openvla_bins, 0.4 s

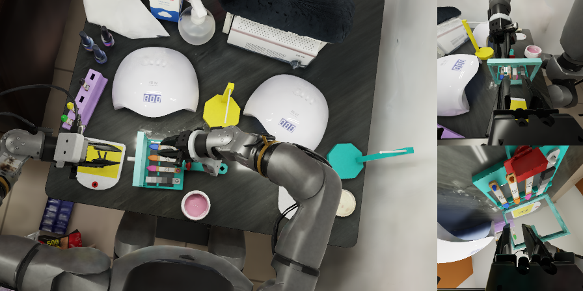R -118 5 786, -82 4 57, -26 86 -44, 19. L -207 22 737, 88 13 46, -7 99 -13, 18. Camera 859, 11 -13 -99

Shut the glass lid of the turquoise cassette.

130 124 112 112 82 157 64 128 128 128 128 128 128 59
